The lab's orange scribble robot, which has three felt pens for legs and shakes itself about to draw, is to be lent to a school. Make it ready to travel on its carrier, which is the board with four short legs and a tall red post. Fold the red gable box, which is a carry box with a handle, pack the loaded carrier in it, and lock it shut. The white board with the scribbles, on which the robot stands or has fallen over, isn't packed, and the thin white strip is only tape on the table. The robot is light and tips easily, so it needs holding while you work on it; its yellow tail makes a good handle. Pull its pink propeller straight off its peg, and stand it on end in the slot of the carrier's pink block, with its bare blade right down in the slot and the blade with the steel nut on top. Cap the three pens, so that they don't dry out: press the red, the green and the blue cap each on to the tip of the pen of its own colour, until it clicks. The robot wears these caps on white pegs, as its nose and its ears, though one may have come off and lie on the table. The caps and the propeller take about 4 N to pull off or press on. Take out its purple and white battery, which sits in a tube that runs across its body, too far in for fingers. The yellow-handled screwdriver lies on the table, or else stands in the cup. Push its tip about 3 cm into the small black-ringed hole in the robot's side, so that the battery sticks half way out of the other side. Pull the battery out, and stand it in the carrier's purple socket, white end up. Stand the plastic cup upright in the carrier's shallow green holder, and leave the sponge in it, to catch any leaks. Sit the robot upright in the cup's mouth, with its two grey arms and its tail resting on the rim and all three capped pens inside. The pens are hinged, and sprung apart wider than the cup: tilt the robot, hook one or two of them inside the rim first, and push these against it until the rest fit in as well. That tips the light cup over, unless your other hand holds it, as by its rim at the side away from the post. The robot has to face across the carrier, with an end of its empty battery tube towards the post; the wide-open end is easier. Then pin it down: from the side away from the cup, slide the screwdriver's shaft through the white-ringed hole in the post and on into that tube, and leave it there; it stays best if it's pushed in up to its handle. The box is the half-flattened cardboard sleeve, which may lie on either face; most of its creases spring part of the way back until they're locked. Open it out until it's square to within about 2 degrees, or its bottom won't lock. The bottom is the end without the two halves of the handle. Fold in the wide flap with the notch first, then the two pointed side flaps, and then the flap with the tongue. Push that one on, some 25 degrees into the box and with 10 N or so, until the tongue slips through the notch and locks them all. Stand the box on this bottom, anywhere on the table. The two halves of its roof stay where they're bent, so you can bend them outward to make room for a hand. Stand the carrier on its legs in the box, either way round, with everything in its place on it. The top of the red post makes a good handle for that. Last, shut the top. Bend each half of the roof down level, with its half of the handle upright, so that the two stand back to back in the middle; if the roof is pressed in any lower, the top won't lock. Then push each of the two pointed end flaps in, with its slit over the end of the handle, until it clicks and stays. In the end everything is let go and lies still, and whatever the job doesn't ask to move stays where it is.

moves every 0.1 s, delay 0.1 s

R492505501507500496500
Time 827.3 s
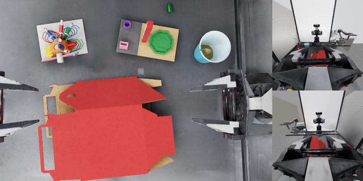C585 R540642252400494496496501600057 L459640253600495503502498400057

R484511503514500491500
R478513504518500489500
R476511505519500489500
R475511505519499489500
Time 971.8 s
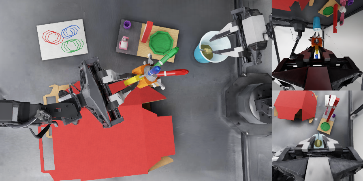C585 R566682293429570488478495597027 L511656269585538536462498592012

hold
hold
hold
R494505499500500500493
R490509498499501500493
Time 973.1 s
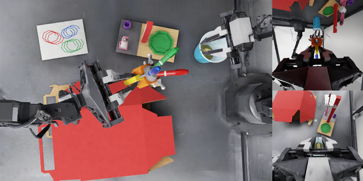C585 R560687293429569488480497598021 L511656269585538536462498592012

R496505497
R498503497
R499501498
R499501497
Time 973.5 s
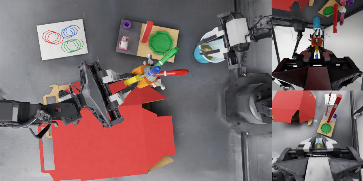C585 R559689293429569487481498598021 L511656269585538536462498592012

R499501497
R500501497
R500501497
R500501497
R500501497
R500501497
R500501498
hold
hold
R500501498
R500501498
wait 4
R500500500500501500479
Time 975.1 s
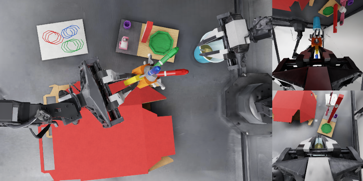C585 R559689292429569487480498598021 L511656269585538536462498592012

R500500500500501500479
R500500500500500500492
hold
hold
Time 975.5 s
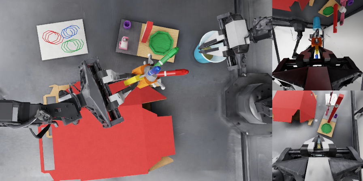C585 R559689292429569487480497598004 L511656269585538536462498592012

hold
R499484500
R500470500
R499459502
R499456503
R499454504
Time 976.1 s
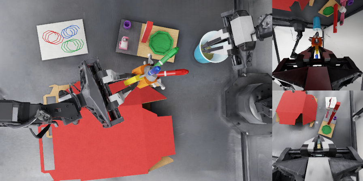C585 R559680291429569486480499598004 L511656269585538536462498592012

R499454503
R499454504
R499454505502500500496
R499469512503500493496
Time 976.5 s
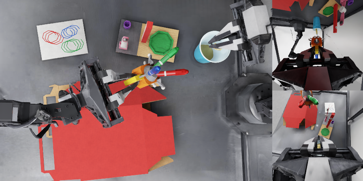C585 R559666291429569486480499598004 L511656269585538536462498592012

R499483519504500487496
R498497526505500483496
R498504531506500480496
R499509533507500479496
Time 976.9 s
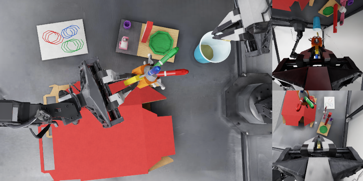C585 R559662297442580487479501598004 L511656269585538536462498592012

R498511533507500479496
R498512534507500479496
R498514535507500479496
R499516534507500479496
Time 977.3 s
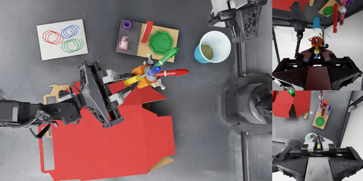C585 R559668307466594491479502598004 L511656269585538536462498592012

R499518533507500479496
R499519532507500480496
R499517529506500483496
R499513525506500486496
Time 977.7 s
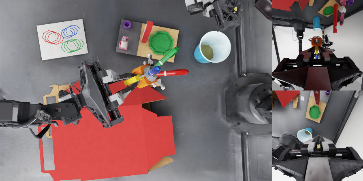C585 R559677316492600495479503598004 L511656269585538536462498592012

R499509521505500489496
R498506518505500492496
R499503515505500494496
R498501513504500496496
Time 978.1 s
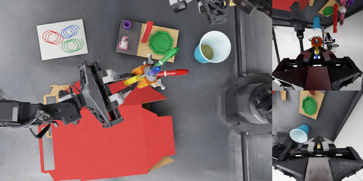C585 R559683322507600498479503598004 L511656269585538536462498592012

R498499512504500497496
R498499511504500497496
R498498511504500497496
R497498511504500497496
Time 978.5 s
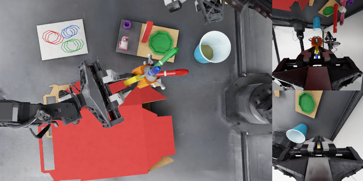C585 R559685324512599499478504598004 L511656269585538536462498592012

R498497510504501498496
R498495508504500499496
R498493507504500501496
R498491506503500501496
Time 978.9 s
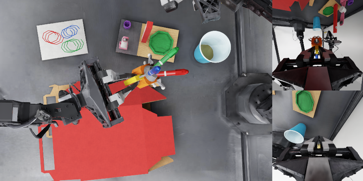C585 R559687325516599500478504598004 L511656269585538536462498592012

R498492506503501502496
R498492506503501502496
R498492506503500501496
R498492506503500501496
R498492506504500502496
R498492506503500502496
R499492505503501501496
R499492505503501501496
R499492506503500501496
R498492506503500502496
R499492505503500502496
R498492506504500502496
R499492506503500501496
R499492505503501501496
R499492505503501501496
R498492506503500502496
R498492506503500502496
R499492506503500501496
R499492505503500501496
R498491506504500502496
R498492506503500502496
R498492506503500502496
R498507506504500501496
R497522507504500502496
R498524505503500501496
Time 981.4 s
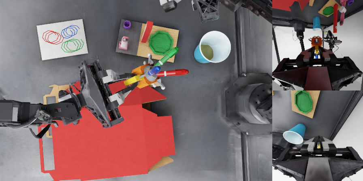C585 R558689326515599501479503598004 L511656269585538536462498592012

R499527505503500501496
R499531505504500501496
R499526505504500501496
R498524504503500501496
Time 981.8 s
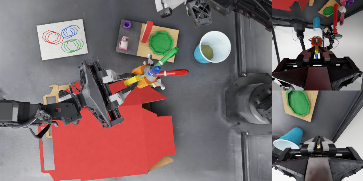C585 R558701327515599502479501598004 L511656269585538536462498592012

R498522504
R498520504503500501496
R499512503
R499509504
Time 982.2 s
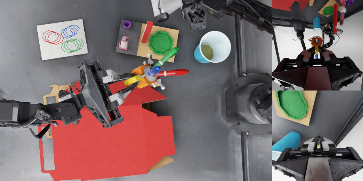C585 R557710327515599503479500598004 L511656269585538536462498592012

R499508504
R500507504
R500505503
R500504503
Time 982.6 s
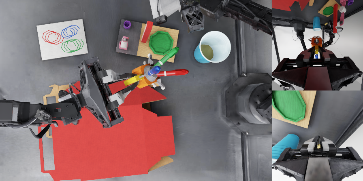C585 R557714327515599503479500598004 L511656269585538536462498592012

R500504503
R500504504
R500503504
R500500503
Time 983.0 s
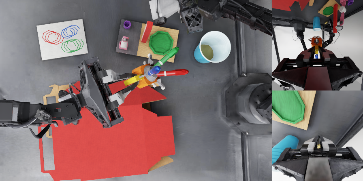C585 R557717327515599503479500598004 L511656269585538536462498592012

R500497503
R500497503
R500497503
R500497503
R500497503
R499497503
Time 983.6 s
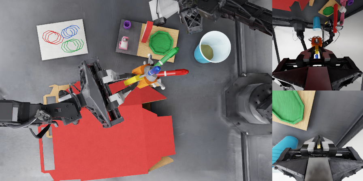C585 R557717327515599504479499598004 L511656269585538536462498592012

R500497502
R500497502
R500497501
R499496502
R499496502
R499496502
R499496502
R499496502
R500497502
R500497501
R499497501
R499497501
R499497501
R499497501
R500497501
R500498501
hold
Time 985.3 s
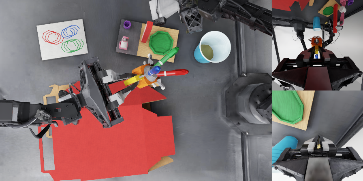C585 R557717328515599505479499598004 L511656269585538536462498592012

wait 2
R500502501
R500506500
R501505500500501500520
R501505499499501500520
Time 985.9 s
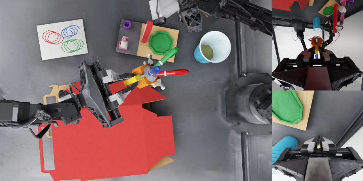C585 R557717328514599506479497598006 L511656269585538536462498592012

R502504499499500499515
R502504499
R502504499
R502504499
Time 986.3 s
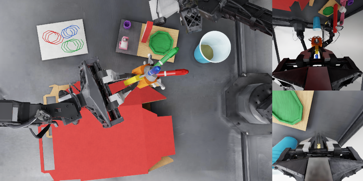C585 R557717328514599506479497598023 L511656269585538536462498592012

R502504499
R503492499499500501500
R504479500
R511480502498500509500
R517485506497501516500
R524491508496502520500
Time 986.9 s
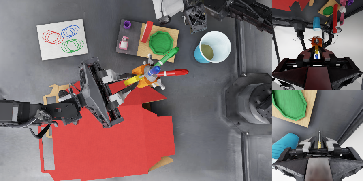C585 R559713327508600503477499597023 L511656269585538536462498592012

R526494508496502521500
R525495507496502522500
R524495506496502522500
R525495506495503522500
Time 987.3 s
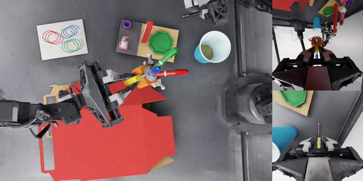C585 R568712330484599497476499597023 L511656269585538536462498592012

R525495506495503522500
R523495505495503521505
R519496503495503518505
R515499502494502515500
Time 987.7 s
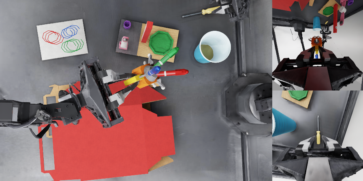C585 R578710333460591493477497597026 L511656269585538536462498592012

R508501500496501509500
R506500501497501508500
R505500502497501508500
R507499503497501508500
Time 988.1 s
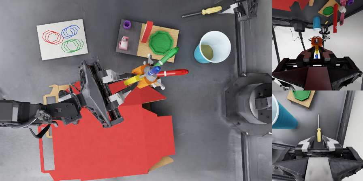C585 R581710333450586489477499597028 L511656269585538536462498592012

R508498505498501507500
R507498505498501507500
R507498504498501508500
R505498505499501506500
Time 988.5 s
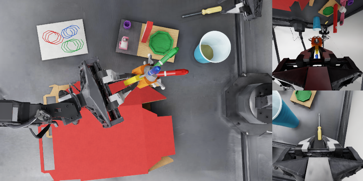C585 R584710333443581487478500597028 L511656269585538536462498592012

R503499504499501504500
R500499504
R499499503
R499498503
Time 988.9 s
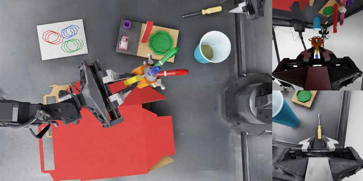C585 R586710333440579486478501598028 L511656269585538536462498592012

R499499503
R499499503
R499499503
R499499503
R499499503
R499499503
R499499503
R499499503
R499499503
R499499502
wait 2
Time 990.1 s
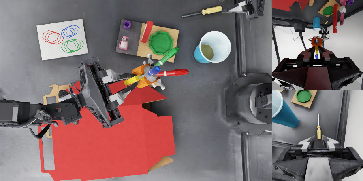C585 R585710334440579486478500598028 L511656269585538536462498592012

hold
R495506500
R490511499
R488513498500499500500
R487512496
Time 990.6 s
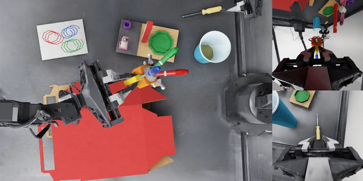C585 R584712335439578487479500598028 L511656269585538536462498592012

R489511495
R491510494
R492509493
R492508493
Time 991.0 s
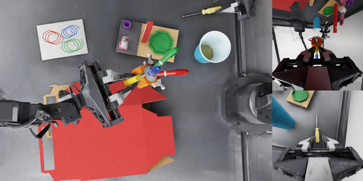C585 R581715335439578487478499598028 L511656269585538536462498592012

R492509493
R493509492
R494507493
R496504494
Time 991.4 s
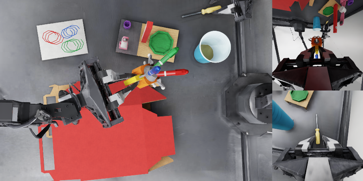C585 R579717335439578487478499598028 L511656269585538536462498592012

R497503494
R497503494
R497503494
R498503494
R497502494
R497502494
R498502494
R498502494
R497502494
R498502494
R498502494
R497502494
R498502494
R498502494
R497502494
R497502494
R498502494
R498502494
R498502494
R498502494
R497502494
R498502495
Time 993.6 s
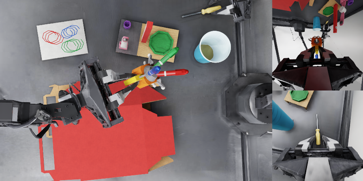C585 R579718334439578487478499598028 L511656269585538536462498592012

R499501497
R500500498
R500500498
R500500498
R500501498500500500471
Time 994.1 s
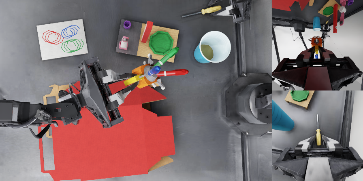C585 R579718334439578486478500598028 L511656269585538536462498592012

R500500498500500500471
R500500499500500500483
R500500498500500500483
R500500499500500500483
R500486499
R500471499
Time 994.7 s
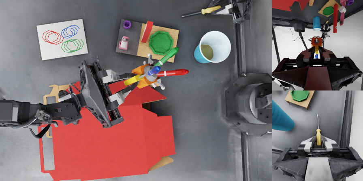C585 R579718333439578486478500598017 L511656269585538536462498592012

R498464499 L499500499498498499490
R496465501 L499499500496496498490
R492471502501500499490 L496497500492491496490
R490476502 L495496499489488495490
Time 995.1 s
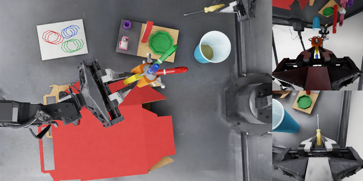C585 R578709332439578485478502598017 L510656270585537538458502591012

R488480501501500498490 L494495498487486494490
R488482501 L494491498486485493490
R487483501500501499490 L494489499486484491490
R488483501 L494488499486484491490
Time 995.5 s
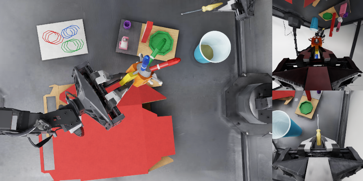C585 R574704330441579484479504598017 L507656270579539547443519580012

R488483501501501499490 L494488498486484491490
R487483501501501499490 L494489498486484491490
R487482501501502498490 L494490497486484490490
R487482501501502498490 L493491497486485490490
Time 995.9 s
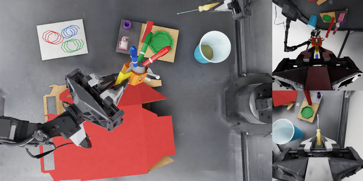C585 R570700329442579483481507598017 L504653270573540556432538562012

R488482501501502499490 L493492498486485490490
R489482500501502499490 L493491498486485490490
R488481500501502499490 L493491497487484490490
R488480500501502499490 L493491497487484489490
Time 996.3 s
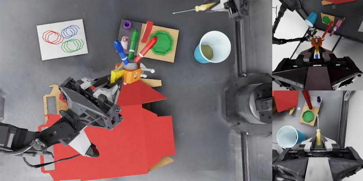C585 R566696327443580483484509598017 L500651269566542563427555540012

R488480500501502499490 L493493496487485489490
R488480500501502499490 L493494496487485490490
R487480500501503499490 L493494497487485490490
R487480499501503499490 L493494496487484489490
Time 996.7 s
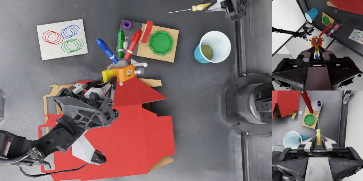C585 R562691325444581483487512598017 L497649269559544568430569516012

R487479499501503499490 L493495496487484489490
R488479498501503499490 L493494496488485489490
R487479498501503499490 L493495496488485490490
R487478499501503499490 L493495495488485489490
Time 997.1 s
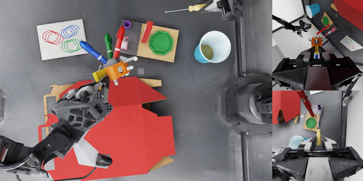C585 R559686323445582483491514599017 L493647268551548572439579490012

R487478498501503499490 L493495496488484489490
R487478498501503499490 L493495495488484489490
R486478497501503499490 L494496496488484489490
R486478497501503500490 L494495495489485489490
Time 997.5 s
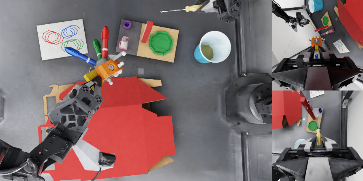C585 R555682321447583483495517598017 L489646268544552573453583470012

R485478495501504500490 L494496495489485489490
R485477495501504500490 L494496495489485489490
R484477495502503500490 L495496495489484489490
R484477495502503500490 L495496496489484488490
